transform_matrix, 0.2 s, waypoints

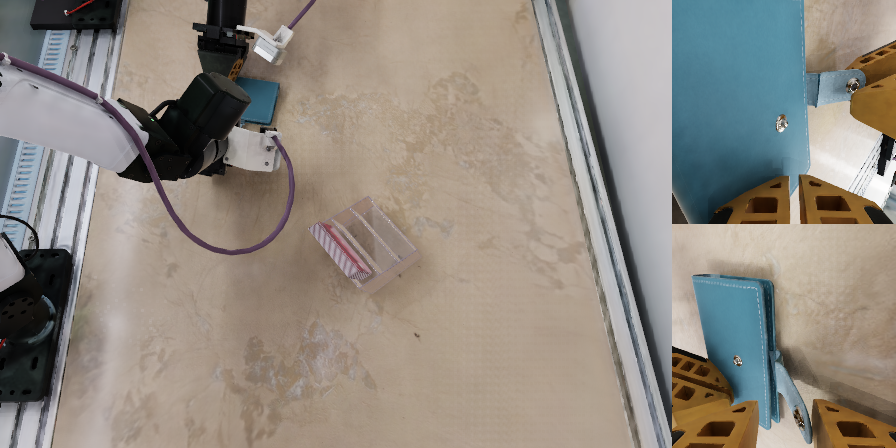R 237 -16 28, 14 70 -70, -18 -68 -71, 24. L 222 61 31, -17 -72 -67, -16 -65 74, 0. Camera 382 -537 753, 2 44 -90, 100 -3 1
right matrix: 0.975 -0.177 0.137 0.237 -0.222 -0.681 0.698 -0.016 -0.031 -0.711 -0.703 0.028; gripper: 0.024
left matrix: 0.972 -0.163 -0.167 0.222 -0.234 -0.654 -0.720 0.061 0.008 0.739 -0.674 0.031; gripper: 0.000

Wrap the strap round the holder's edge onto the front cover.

right matrix: 0.969 -0.182 0.168 0.242 -0.248 -0.689 0.681 -0.012 -0.008 -0.702 -0.712 0.043
left matrix: 0.976 -0.145 -0.161 0.225 -0.216 -0.681 -0.699 0.067 -0.008 0.718 -0.696 0.023
